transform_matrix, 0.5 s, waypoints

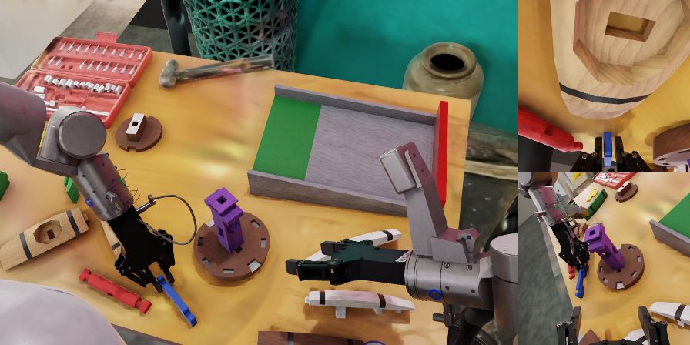R 342 -164 127, 24 85 -47, 71 -49 -51, 70. L 330 63 16, -32 -39 -86, 77 -63 1, 14. Camera 12 -202 725, 60 17 -78, 19 -98 -8
right matrix: 0.663 0.709 0.242 0.342 0.211 -0.486 0.848 -0.164 0.718 -0.511 -0.472 0.127; gripper: 0.070
left matrix: 0.550 0.774 -0.315 0.330 0.667 -0.634 -0.393 0.063 -0.503 0.006 -0.864 0.016; gripper: 0.014

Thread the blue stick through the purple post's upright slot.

right matrix: 0.662 0.709 0.244 0.342 0.209 -0.487 0.848 -0.164 0.720 -0.510 -0.471 0.127
left matrix: 0.550 0.773 -0.315 0.329 0.667 -0.634 -0.392 0.062 -0.503 0.005 -0.864 0.021; gripper: 0.000
